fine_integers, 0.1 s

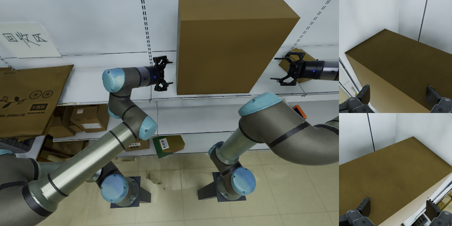R 455 -480 1257, 54 74 -39, -57 -1 -82, 88. L 447 13 1266, 59 -67 -45, 59 -3 81, 88. Camera -87 43 1757, 53 -2 -85, -5 -100 -1
45487,-47990,125661,-16791,10369,-1033,8760,44684,1258,126586,17105,11227,1840,8760

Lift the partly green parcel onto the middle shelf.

44772,-47878,124219,-16770,10320,-960,8760,44020,1078,125162,17225,11266,1686,8760
